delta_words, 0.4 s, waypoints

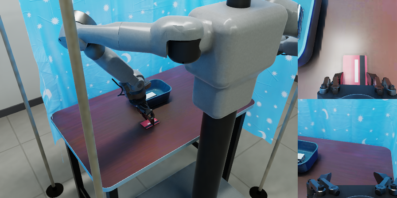R 379 644 1286, -63 58 51, 63 0 78, 89. L 2 849 1028, 27 94 21, 63 0 -78, 53. Camera 865, 0 57 82, 100 0 0

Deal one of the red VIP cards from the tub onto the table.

L down 2 near 1 tipaway 0 open 22
